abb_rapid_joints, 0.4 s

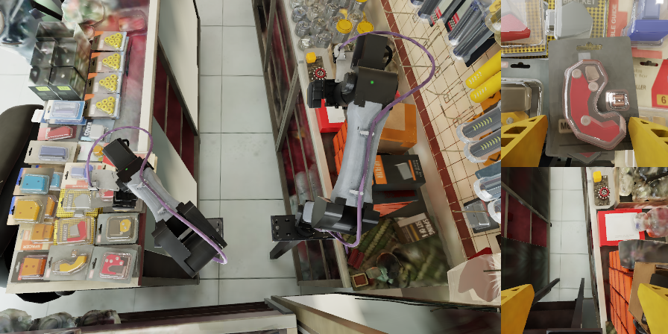R joints -14 76 97 -82 -7 -11, 275 -226 325, 49 0 -87, -1 -100 -1, 93. L joints 40 59 30 -37 -26 -46, 120 376 91, 0 57 -82, 100 3 2, 73. Camera -156 24 994, 35 -4 -94, -5 -100 3
T_ROB_R: MoveAbsJ [-13.6,76.2,97.5,-82.4,-6.8,-11.4], vmax, fine, tool0;
T_ROB_R: g_MoveTo 93.0;
T_ROB_L: MoveAbsJ [40.3,59.1,30.3,-37.3,-25.5,-45.8], vmax, fine, tool0;
T_ROB_L: g_MoveTo 73.1;

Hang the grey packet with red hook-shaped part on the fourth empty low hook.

T_ROB_L: MoveAbsJ [40.6,61.5,31.0,-35.7,-24.8,-43.7], vmax, fine, tool0;
T_ROB_L: g_MoveTo 72.4;
